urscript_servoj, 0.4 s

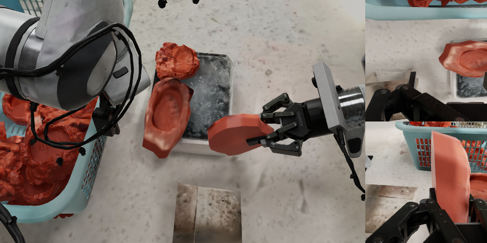R joints -11 -9 -3 -147 64 99 43, 400 -171 264, 0 92 -39, 100 -2 -4, 37. L joints -5 -16 -20 -125 -5 111 81, 427 90 341, 1 0 -100, 97 -26 1, 88. Camera 77 -4 954, 46 -3 -89, -7 -100 0
servoj([-0.1880, -0.1591, -0.0519, -2.5689, 1.1238, 1.7351, 0.7453]) # right
rq_move(149) # right
servoj([-0.0945, -0.2806, -0.3440, -2.1893, -0.0958, 1.9397, 1.4207]) # left
rq_move(0) # left

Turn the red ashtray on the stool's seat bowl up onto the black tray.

servoj([-0.1497, 0.1723, -0.0363, -2.2816, 1.2644, 1.8288, -0.1322]) # right
rq_move(254) # right
servoj([-0.0966, -0.2561, -0.3472, -2.1740, -0.0937, 1.9389, 1.4174]) # left
